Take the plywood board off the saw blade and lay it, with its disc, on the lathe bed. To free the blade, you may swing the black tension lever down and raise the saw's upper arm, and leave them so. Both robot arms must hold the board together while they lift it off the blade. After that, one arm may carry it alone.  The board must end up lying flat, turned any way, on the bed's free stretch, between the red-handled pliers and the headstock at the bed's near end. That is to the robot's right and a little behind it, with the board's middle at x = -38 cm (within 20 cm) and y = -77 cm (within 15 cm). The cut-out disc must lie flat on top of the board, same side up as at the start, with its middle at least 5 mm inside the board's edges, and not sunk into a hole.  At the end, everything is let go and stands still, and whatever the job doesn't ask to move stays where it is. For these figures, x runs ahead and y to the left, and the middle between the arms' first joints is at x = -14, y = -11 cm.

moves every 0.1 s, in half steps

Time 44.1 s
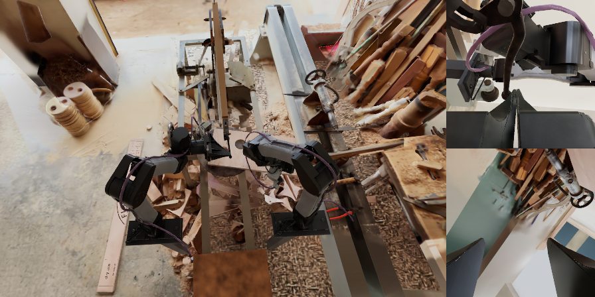C561 R570713367580551531441558556069 L497698356599508513508400504001

R447506506482454470500 L402512522502500499509
R442506503484454469500 L426500559507506496524
R439506500486454469500 L457502585507512496517
R438508496487454466500 L485500612506514494531
R439506494488452468500 L488492623510512493521
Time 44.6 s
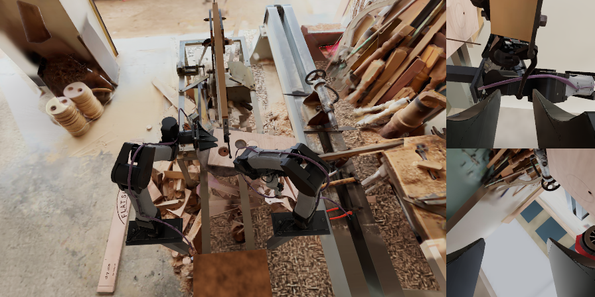C561 R558715366576542549439573531069 L486701374599507514506400506042

R437506493490452468495 L489490625508512493531
R436506489490452468495 L488490628506510494521
R433508486492452467500 L498490620505510494528
R431508480494452468500 L508494613503510495518
R430508478497452470500 L536494575501512496512
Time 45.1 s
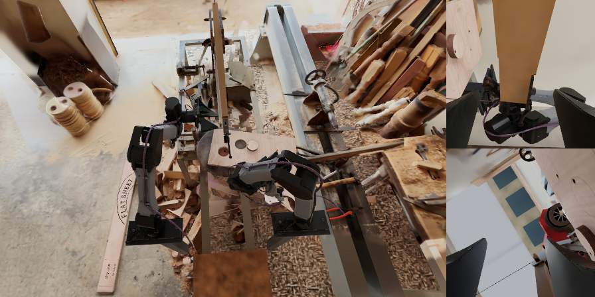C561 R545718362565534569447585508065 L486702401599503511502400502085

R430508476497452470500 L557494543499514498500
R432508469499452471500 L566492517499512498500
R432508463499450471500 L576490503504514499500
R435510460502452472500 L554490500504508499500
R437508461502454472500 L528492504
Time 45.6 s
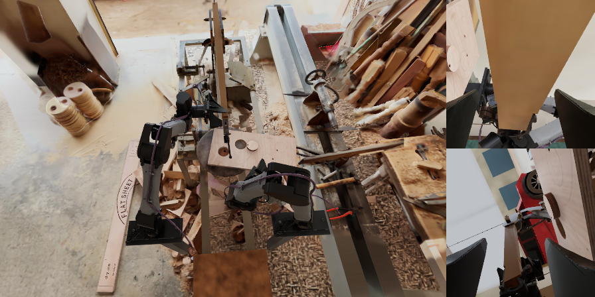C561 R531721354545527585461592492065 L496703404600502503502400504086

R448508468503462476495 L511492509
R456504474502468480495 L509492510
R471502486502478487500 L507492510
R482498495503486489500 L509492510
R492498500503490491500 L509492508
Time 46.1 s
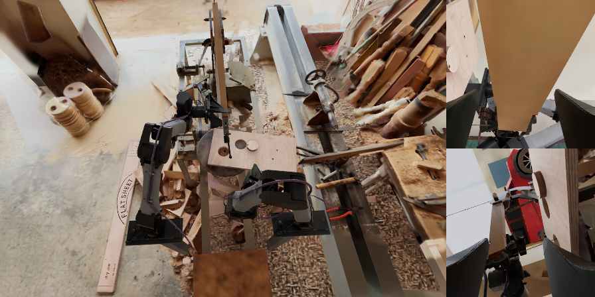C561 R526722350535524591469594487060 L496702404600502503502400504086

R492498500502492493500 L509494508
R494498500502494493500 L509494508
R492496500503494495500 L509494508
R492496500503494495500 L509494508
R492496500503494495500 L509494508
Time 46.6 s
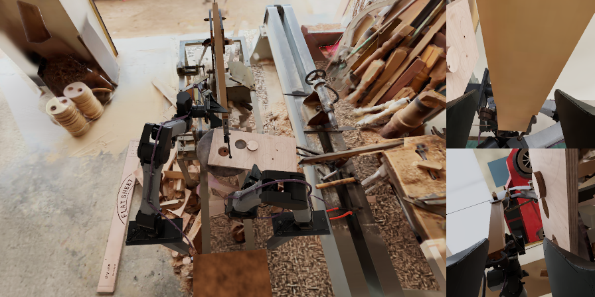C561 R526722350534524591470595487060 L496702404600502503502400503086

R492496500503494495500 L509494508
R492496500503494495500 L508494506
R492496500503494495500 L507496502
R494496500503494495500 L506498500
R496498499 L504500499
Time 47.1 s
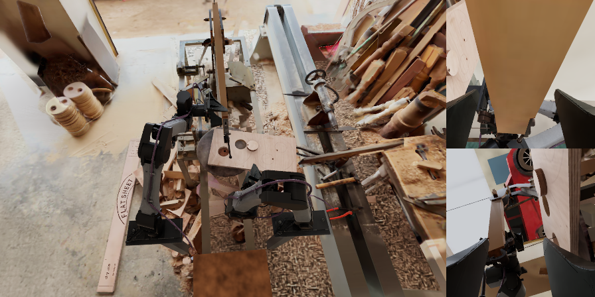C561 R525721350533523592472595487060 L496702405600502504502400502086

L504500499
L504498499
L504498499
L504498499
L504498499
L504500499
L504500499
L504500499
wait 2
R501514504501504496500 L502500499500502500460
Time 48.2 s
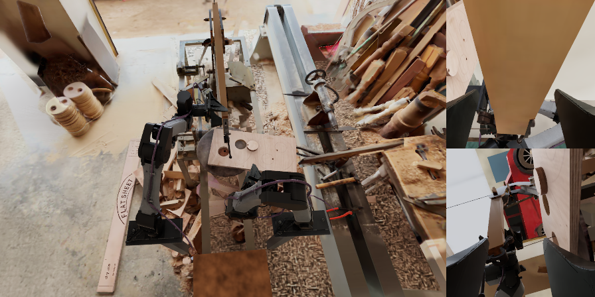C561 R525722350532521592474596487060 L497702405600502504502400502078

R504526507503508491500 L502500499500500500460
R507548515505516484500 L502500499500500500460
R503560522508522485500 L501500497500500500460
R505568528511526488500 L501500497500500500460
R509570529513528489500 L499500498498500501460
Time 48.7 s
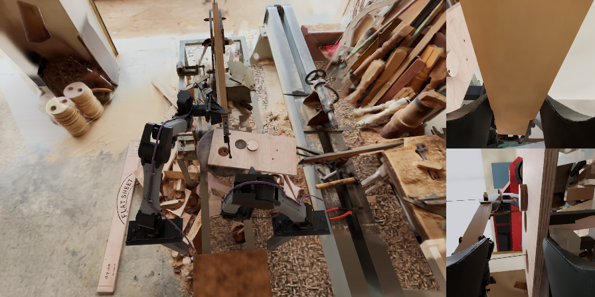C561 R526734352543510590498599490060 L497702405600502504502400501049

R510558524513524496500 L501482497494500500490
R512546519514522504500 L501466497489500499490
R510520512512518511500 L501442497485500498490
R508506506509514514500 L501418497479500498490
R509498503506512513500 L499394498474500498490
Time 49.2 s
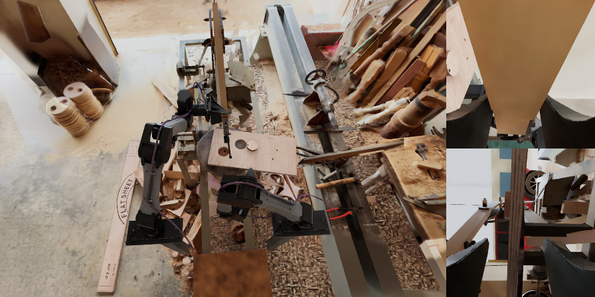C561 R526741355548503587502600495060 L497702405600503503503400502049

R509498503503510510500 L500370500470498497490
R509498503503510510500 L501348502467498496490
R509498503502510508500 L499360503471496494490
R509498503502512508500 L498354507471494494490
R509498503502512508500 L497352511467492496490
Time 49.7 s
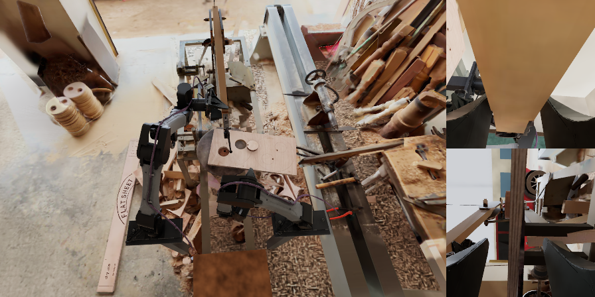C561 R526741355548503588502600496060 L497692405600503498504401512050

R509498503502512508500 L497342516467490494490
R509498503502510508500 L497358516471486494490
R509498503502510508500 L495370518474484496490
R509498501502510508500 L496378522476482497490
R507498502502508508500 L495380523480482496490
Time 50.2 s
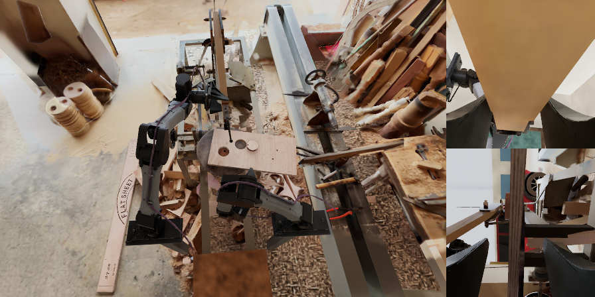C561 R527741355549503587501600496060 L498682405600503494504402520049

R507498502502508506500 L495388523482482495490
R507498502502508506500 L495396525484480497490
R507498502502508506500 L495402525484480497490
R504498501502506506500 L495408525489480497490
R504498501502506506500 L493412525489478497490
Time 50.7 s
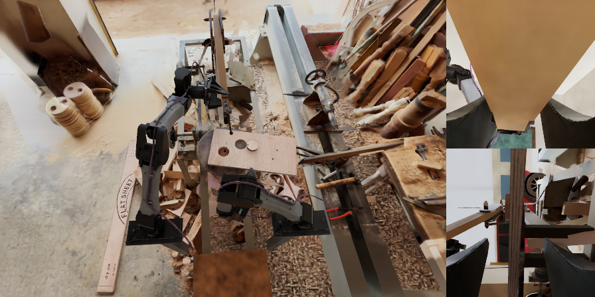C561 R527741355550503587501600496060 L498674406600502493504403526049

R505498503502506506500 L493414525491478497490
R505498503502506506500 L493418525493478498490
R504498501502506506500 L495424523493478498490
R506498500502508506500 L495430523495480497490
R507498502502508506500 L494436521497480497490
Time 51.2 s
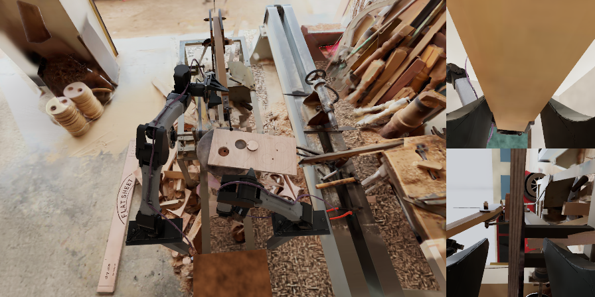C561 R527741355550503587501600496060 L498671407600503494504404528049

R505498503502506506500 L494436521497480497490
R505498503502506506500 L494438521497480497490
R504498501502506506500 L494438521497480497490
R504498501502506506500 L494436521497480497490
R505498503502506506500 L494438521497480497490
R505498503502506506500 L494438521497480497490
R504498501502506506500 L494438521497480497490
R504498501502506506500 L494436521497480497490
R505498503502506506500 L494438521497480497490
R505498503502506506500 L494438521497480497490
R504498501502506506500 L494438521497480497490
R504498501502506506500 L494438521497480497490
R505498503502506506500 L494436521497480497490
R505498503502506506500 L494438521497480497490
R504498501502506506500 L494438521497480497490
R504498501502506506500 L494438521497480497490
R505498503502506506500 L494438521497480497490
R505498503502506506500 L494438521497480497490
R505498503502506506500 L494438521497480497490
R504498501502506506500 L494438521497480497490
R504498501502506506500 L494438521497480497490
R504498501502506506500 L494438521497480497490
R504498501502506506500 L494438521497480497490
R510498512502506506500 L496460514497480497490
R516498524502506506500 L498484507497480497490
R523498533502504506492 L499502503495480497531
R522498537501500504492 L499518498489480499532
R518494538501496502491 L499516498489486499535
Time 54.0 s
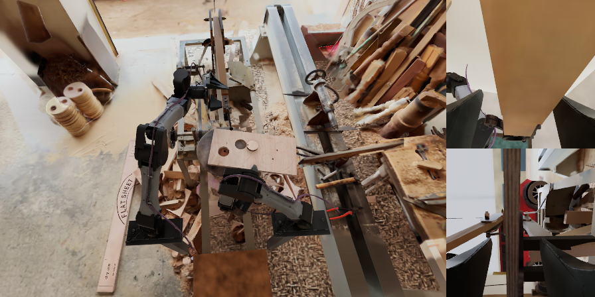C561 R531742359554504584498600497053 L498673408600501500501404527077

R516492539500496500495 L498498492494492500510
R512490538501494502493 L477482488498494501505
R509488537501494502500 L457480484
R500484527501494502500 L420482479502492499500
R495484516500494500500 L390484478504490499500
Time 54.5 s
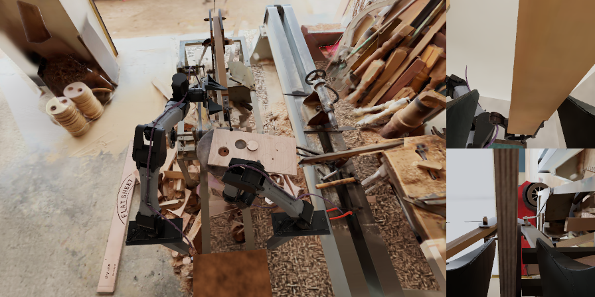C561 R536743366555504584498600496045 L494676407600502505500405531087

R490486507501494502460 L373510471508490504493
R493486504503496501460 L376534459509492510493
R495486504503498503475 L412566440519500515487
R497498503499498496488 L442582430537506518490
R496496501499498496488 L458592427550510518484
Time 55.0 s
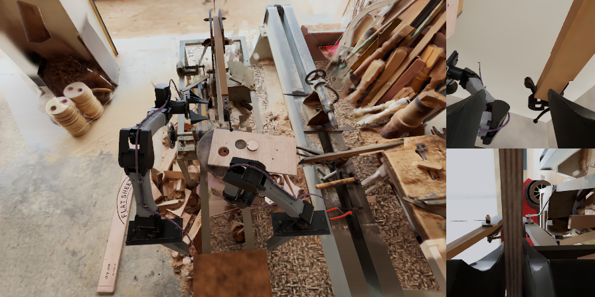C561 R535742366554504584496600498013 L476691402599512510507409540069

R497496503499498496488 L463596430557512520489
R497496503497498499490 L463596434558510519485
R497498503498498501490 L459602444560508519490
R496496501499498503490 L460610446555506521485
R497496503499498504490 L460616447546504521490
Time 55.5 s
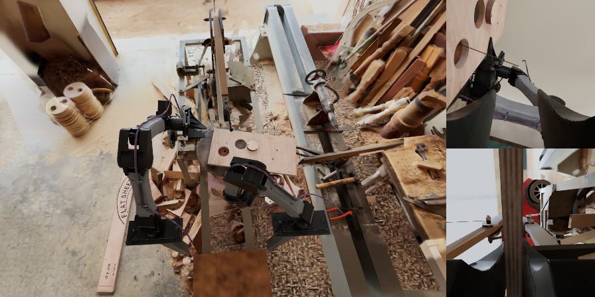C561 R535742366554505584494600498013 L472713389597524508522404518044

R497496503499498504490 L474612458534504516491
R496496501499498504490 L484604469525502513500
R496496501 L497588482515502508500
R496496501499498503490 L505576482
R496496501 L501548483
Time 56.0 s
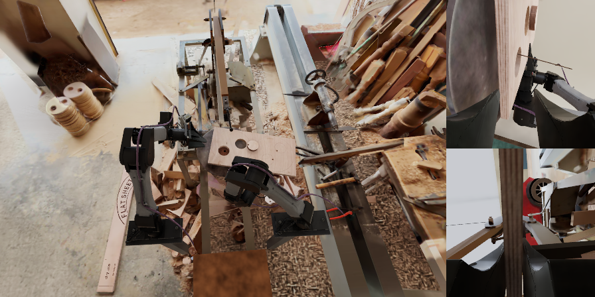C561 R535742366553507584489599499013 L470730387595530512530405503038

R496496501 L502526479493500498500
R496496501 L502510479495500497500
R497496503 L502506479493502498500
R496496501 L501506477493502498500
R496496501 L500504481495502497500
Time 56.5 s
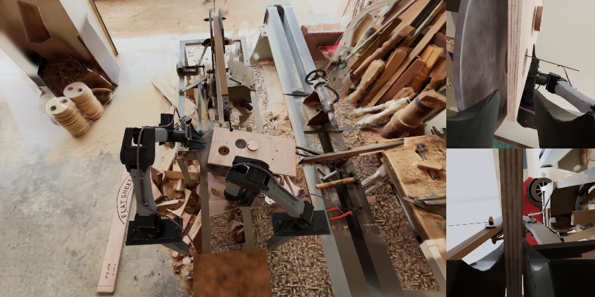C561 R535742366553507584489599499013 L470732387595530512530405504038

R496496501 L500504481
R496496501 L500504481
R496496501 L500504481
R496496501 L500504481
R496496501 L500504481495502497500
R496496501 L500500485
R496496501 L501496489
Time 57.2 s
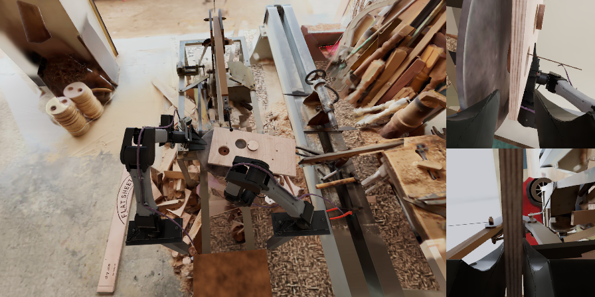C561 R535742366553507584489599499013 L470733386595530512530405505038

R496496501 L501496491
R496496501 L501496489
R496496501 L501496489
R496496501 L501496491
R496496501 L500496492
R496496501 L500496492
R496496501 L500496492
R496496501 L501496491
R497496503 L501496491
R496496501 L500496492
R496496501 L500496492
R496496501 L500496492
R496496501 L512502492
R496496501 L522510491
R496496501 L533512492
R496496501 L537516492491500499500
R496496501 L538516494489498499500
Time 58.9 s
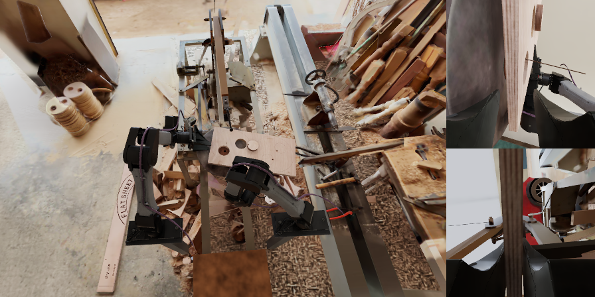C561 R535742366553507584489599499013 L476734386595528511529404499038

R496496501 L534514496487498500500
R496496501 L527512498488496502500
R497496503 L520512498488496502500
R496496501 L516512499490496503500
R496496501 L516512499492496502500
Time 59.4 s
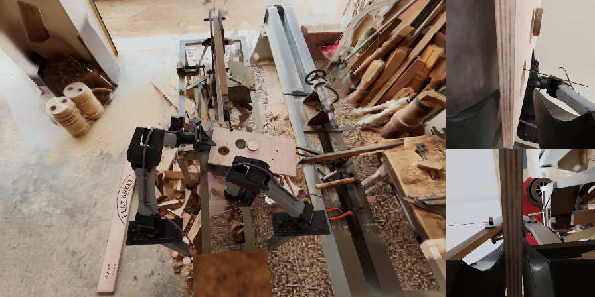C561 R535742366553507584489599499013 L482735386595528510528404502038

R496496501 L517512501494498502500
R496496501 L515512500494498502500
R497496503 L508512500494498502500
R496496501 L504512501
R496496501 L500514500496496501462
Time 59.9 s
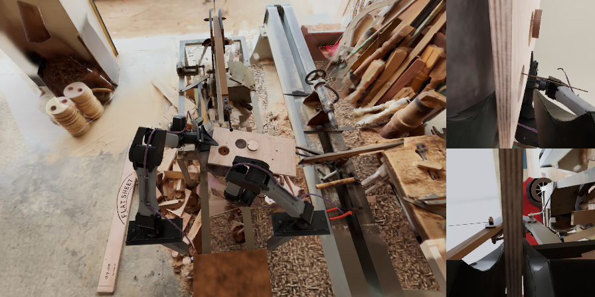C561 R535742366553507584488599499013 L484735386595529510528404503028

R496496501 L500516500496498501462
R494496502496498495490 L501508497496498501483
R494494502496498493490 L501510497494498502483
R496494501496498493490 L499510498494498502483
R496496501496498493490 L499512498494498502490
R496496501496498493490 L501512497494498502490
R494496502496496493490 L501512497494498502490
R494494502496498493490 L499510498494498502490
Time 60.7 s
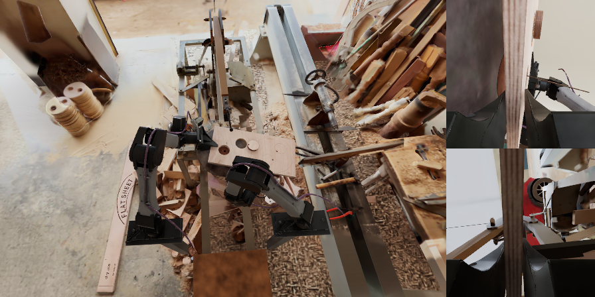C561 R536742366553507584487599500013 L484735386595528511528404502018

R496494501496498493490 L499512498494498502490
R494496502496498493490 L499512498495498504490
R496496501496498493490 L499512498495498504490
R494496502496498493490 L501512497494498502490
R496496501496498493490 L499512498494498502490
R496494501496498493490 L499512498492498502490
R496494501496498493490 L499512498495498504490
R496496501496498493490 L501512497495498504490
R496496501496498493490 L499512498494498502490
R494496502496498493490 L499512498494498502490
R494494502496498493490 L501512497492498502490
R496496501496498493490 L499512498495498504490
R494496502496498493490 L499512498495498504490
R494496502496498493490 L499512498494498502490
R496496501496498493490 L499512498494498502490
R494496502496498493490 L501512497492498502490
R496496501496498493490 L501512497494498502490
R494496502496498493490 L499512498495498504490
R496494501496498493490 L499512498495498504490
R494496502496498493490 L499512498494498502490
R496478501496498493490 L501492497494498500490
R496460501495498491490 L501470497495498497490
R498442501493498492490 L503450497494498495490
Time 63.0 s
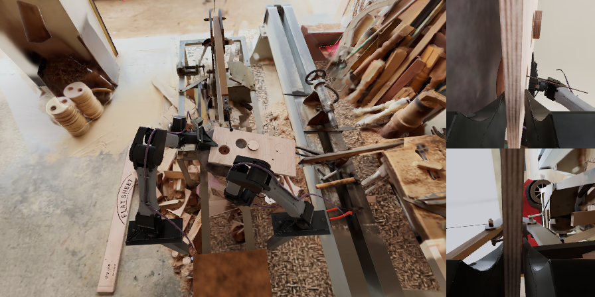C561 R536741366554508584489599498014 L484735386596528510527404505017

R496430501496496495490 L503430497498498492490
R495422504499496496490 L503414497501498491490
R495424504499496496490 L501408497503498491490
R495426504499494496490 L501406497503500489490
R495424504499494496490 L501402497503500489490
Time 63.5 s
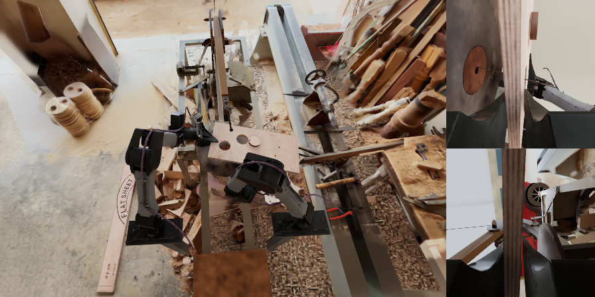C561 R536729366556510582490599494014 L485724386597523511523403507016

R495422504498492494490 L503400495505500488490
R493424504498492494490 L503396495507500487490
R493426504500492492490 L503394495507502487490
R493424504499492490490 L502394493508502487490
R492428507500492494490 L500394494509502489490
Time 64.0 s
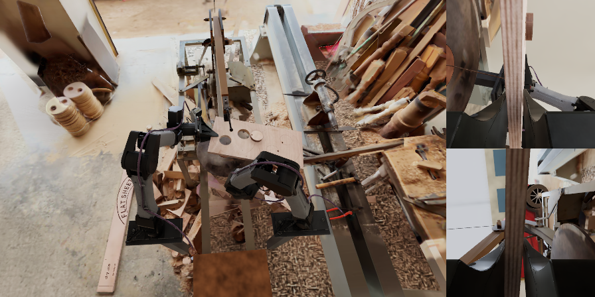C561 R537717365556511582493599492014 L486712386598518511517402508014

R490430507501492496490 L498388494510502486490
R490448507501492497490 L499404496512502490490
R488464508501492496490 L498424494510502493490
R487478506501492496490 L496438495511502495490
R487480506500492494490 L496442495511502495490
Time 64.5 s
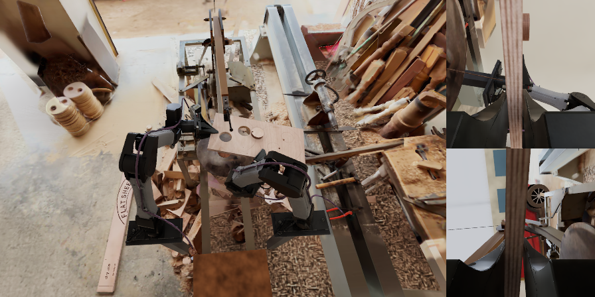C561 R537712365556511582492599492014 L486706387598516512515401508014

R487478506500492494490 L496442495511502495490
R487478506500492494490 L496442495511502495490
R487480506500492494490 L496442495511502495490
R487480506500492494490 L496442495511502495490
R487480506500492494490 L496446495509504495490
R487484506500492494490 L498452494507504496490
R489486505497492490490 L499460496506504494490
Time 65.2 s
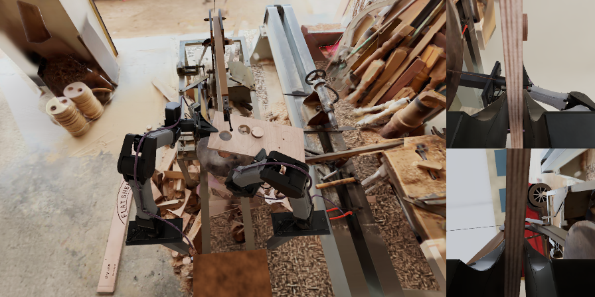C561 R537711366556511582490599493014 L486704386598515513515401506014

R489488505497492490490 L499466496505504494490
R489488505497492490490 L499468496505504494490
R489490505496492489490 L498470494503504495490
R489490505496492489490 L496470495503504495490
R489490505496492489490 L498470494503504497490
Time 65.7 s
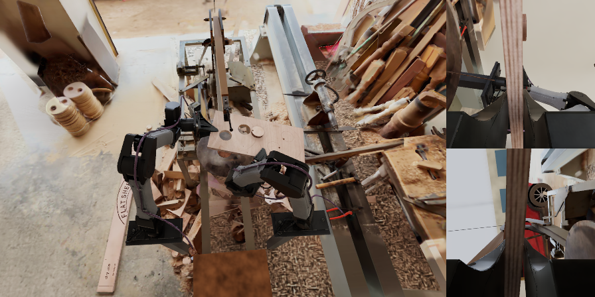C561 R537710366556511582489599494014 L486703387598515513514401505014

R489490505496492489490 L498470494503504497490
R489490505496492489490 L498470494503504497490
R489490505496492489490 L498472494503504495490
R489492505496492489490 L498472494503506495490
R489494504496494489490 L498476494503506495490
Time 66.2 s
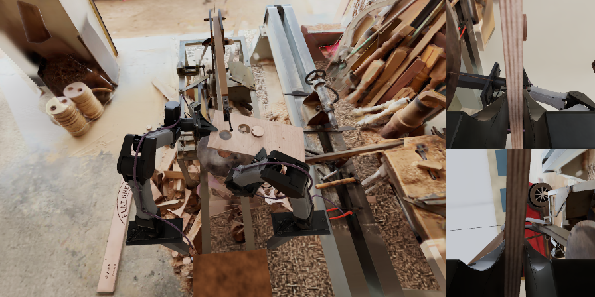C561 R537710366556511582490599494014 L486702387598514514514401505014

R489496504495494489490 L498476494503506497490
R490496503495494489490 L498476494503506497490
R490498503495494491490 L498478494503506497490
R490498503495494489490 L498478494503506497490
R490498503495494489490 L498478494503506497490
R503498510495498489490 L516478512503512497490
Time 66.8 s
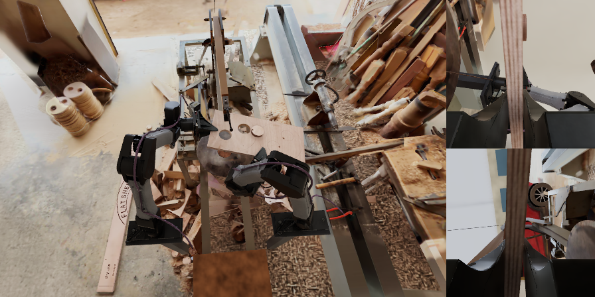C561 R537709366556511582490599494014 L486702387598515514514401505014

R516498516495504489490 L534478527503516497490
R530500522495510489490 L551488541503522495490
R538504520493514490490 L561506546501526496490
R539506517493514490490 L564520545501526496490
R536506516493514490490 L563528541501526496490
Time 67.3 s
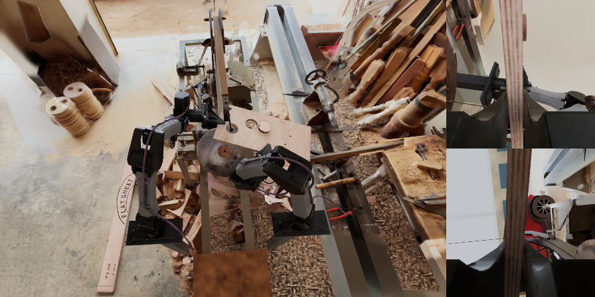C561 R544709370564510577490599496014 L495701396599514504514401503014

R536506516493514490490 L563528539501526496527
R536504516493514492490 L563526539501526497527
R536504516496512493490 L557526535503518497537
R537502518499514498490 L550534533506512498516
R544504520499516498490 L516538524500506500508
